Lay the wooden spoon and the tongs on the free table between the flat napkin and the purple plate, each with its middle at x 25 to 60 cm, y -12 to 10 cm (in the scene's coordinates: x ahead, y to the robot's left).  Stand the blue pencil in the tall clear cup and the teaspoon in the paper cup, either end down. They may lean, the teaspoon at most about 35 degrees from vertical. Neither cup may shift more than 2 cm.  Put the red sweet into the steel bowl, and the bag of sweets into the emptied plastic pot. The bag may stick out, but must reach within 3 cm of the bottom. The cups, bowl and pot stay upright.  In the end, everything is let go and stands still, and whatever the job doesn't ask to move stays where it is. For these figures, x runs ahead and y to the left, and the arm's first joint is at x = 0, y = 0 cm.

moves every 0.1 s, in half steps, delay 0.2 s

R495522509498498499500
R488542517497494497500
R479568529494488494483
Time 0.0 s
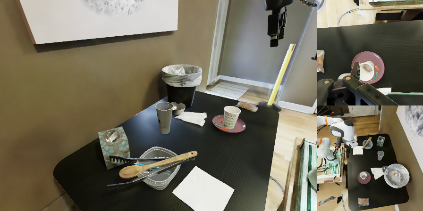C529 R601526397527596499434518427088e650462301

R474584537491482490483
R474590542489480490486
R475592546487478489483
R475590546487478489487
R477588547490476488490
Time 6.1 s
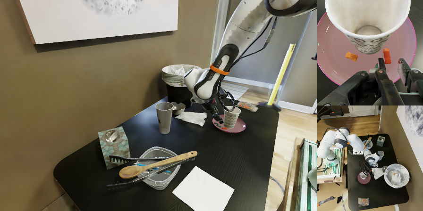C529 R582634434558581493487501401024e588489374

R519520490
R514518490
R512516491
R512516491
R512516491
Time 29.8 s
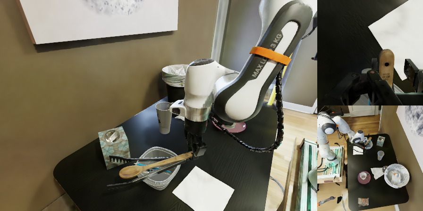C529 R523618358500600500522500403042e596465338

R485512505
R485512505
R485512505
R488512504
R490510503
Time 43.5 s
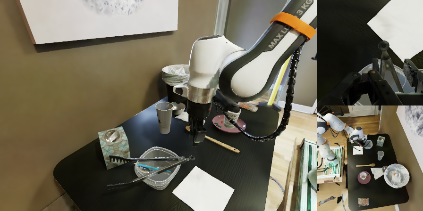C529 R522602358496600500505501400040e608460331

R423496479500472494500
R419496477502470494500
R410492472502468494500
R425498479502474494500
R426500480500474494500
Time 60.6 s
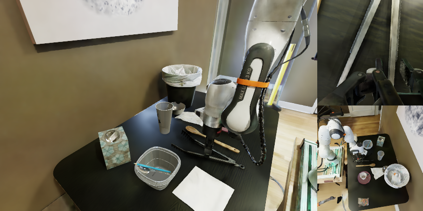C529 R546638380498600501464500407030e588474352

R404412455500478489506
R398444457500478489506
R401468467500480487500
R427488484500486489500
R424494488500488489500
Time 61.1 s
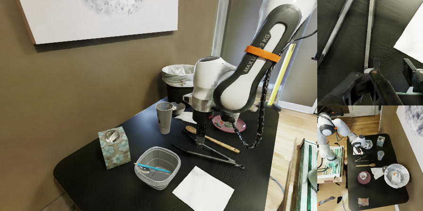C529 R532618373501600500475500403037e598465340

R417496487500486487500
R406494483500484487500
R418500485501488490500
R414500486501488490500
R414500486502486488500
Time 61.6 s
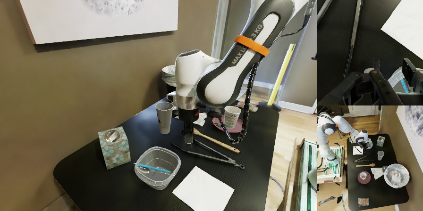C529 R520613368506600499485500401037e595466339

R404496483502484488500
R417502487501486490500
R414502486502486488500
R411502487502486488500
R402498484502484488500
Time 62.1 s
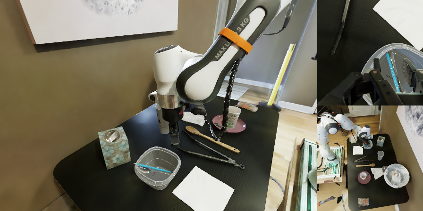C529 R508609364510600500493501400037e590469339

R415504489501486490500
R413504488501484490500
R411504487502482488500
R401500486500480487500
R415506489501484490500
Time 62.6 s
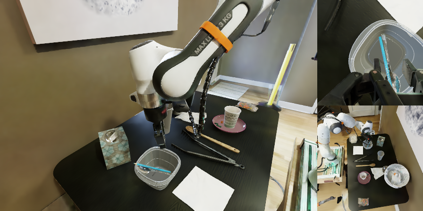C529 R495605359514599501501501400037e583473339

R416508491501484490500
R422512493501484490500
R425512495501484490500
R429512496501486490500
R439516499501488492500
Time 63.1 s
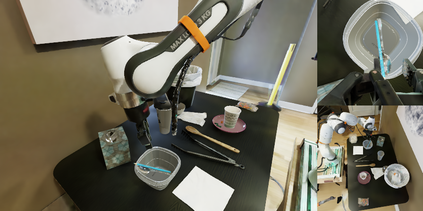C529 R482601355519598502510500401037e575480338

R448518503500490494500
R462528505502490494500
R473536510502492494500
R480542508502494494500
R482546508502494494500
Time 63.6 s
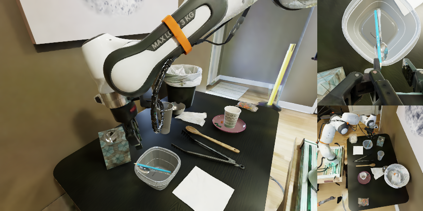C529 R474599353522598503516499401037e569486338

R485546507501494496500
R485542507503494497500
R487536508503496497500
R484530509
R484526509
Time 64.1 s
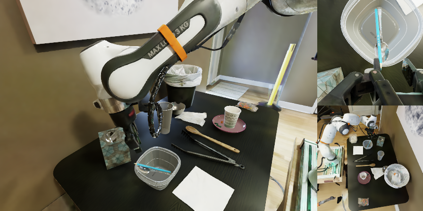C529 R473602353523597503517499401037e567489338

R486524510
R487524508
R488524509
R489524507
R492518504
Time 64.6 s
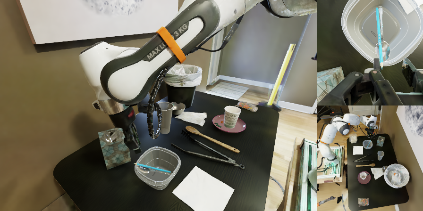C529 R472603353523597504518499402037e566490338

R495508502
hold
R500494500
R503492499
R504496499
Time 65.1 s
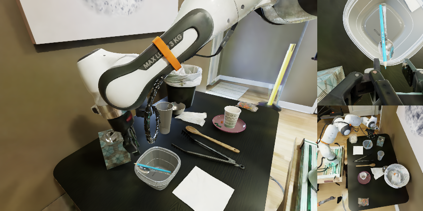C529 R471607354524597505519500402037e564493339

R504498499
R504498499
R504498499
R504498499
R504498499
R504498499
R509516499500498500484
R513534500500496500484
R517562500500496500487
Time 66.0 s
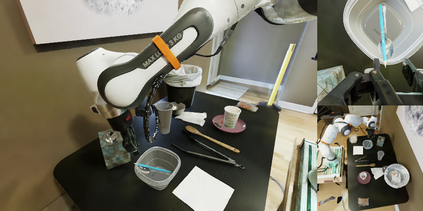C529 R471606354524597505519500402037e564493339

R515578501499494502500
R508570503499494504500
R505568504499496504500
R502558507
R499550508
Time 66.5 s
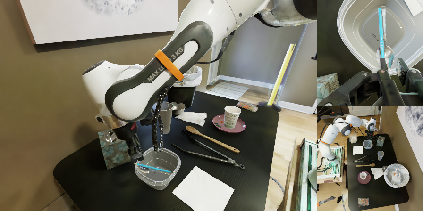C529 R474615353526596505521500402020e563494339

R499544508
R499540508
R499536510
R497530509
R497528509
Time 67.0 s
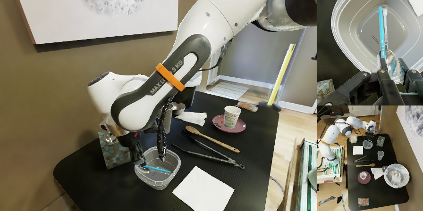C529 R476621353526596505521499402020e562496340

R497530509
R497530509
R497530509
R495526509
R493520508
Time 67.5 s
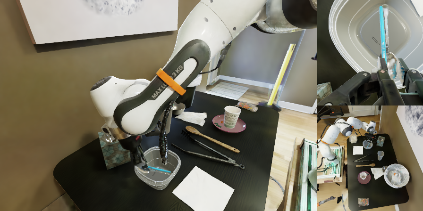C529 R477625353526596505521499402020e561497340

R493516508
R493514508
R493514508
R493514508
R495512507
